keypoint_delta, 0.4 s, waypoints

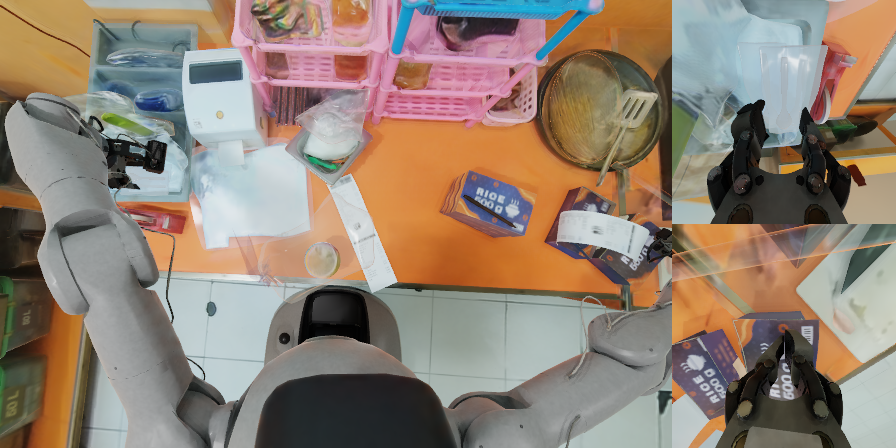R 852 856 44, 31 90 29, 68 0 -73, 0. L -494 789 193, 1 100 -9, -1 -9 -100, 44. Camera 931, 0 100 10, 100 0 0

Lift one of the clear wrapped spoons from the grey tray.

R500500500 L500501501499499496499500505
